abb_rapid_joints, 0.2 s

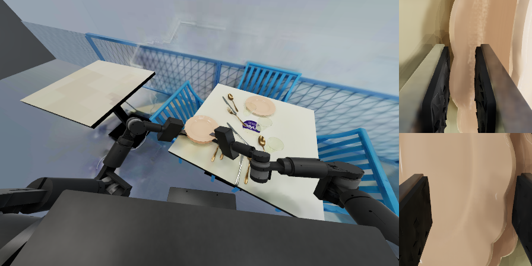R joints 148 -73 -6 103 8 -54 -22, 510 -37 52, 60 52 -61, -46 -41 -79, 36. L joints -101 -93 114 -103 -33 74 -53, 542 130 21, 32 -70 -64, 27 -58 77, 11. Torso joints 503. Base. Head 6 54. Camera 152 8 609, 56 6 -82, 10 -99 0
T_ROB_R: MoveAbsJ [147.6,-73.5,-6.0,103.1,8.4,-54.2,-22.5], vmax, fine, tool0;
T_ROB_R: g_MoveTo 36.4;
T_ROB_L: MoveAbsJ [-101.3,-92.5,114.5,-103.3,-33.3,74.0,-52.9], vmax, fine, tool0;
T_ROB_L: g_MoveTo 10.7;
Set_torso [503.1];
Set_base [0.0,0.0,0.0];
Set_head [5.7,54.4];

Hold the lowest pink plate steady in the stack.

T_ROB_R: MoveAbsJ [147.4,-73.3,-5.8,103.2,8.2,-53.7,-22.3], vmax, fine, tool0;
T_ROB_R: g_MoveTo 35.5;
T_ROB_L: g_MoveTo 0.0;
Set_head [5.7,54.3];
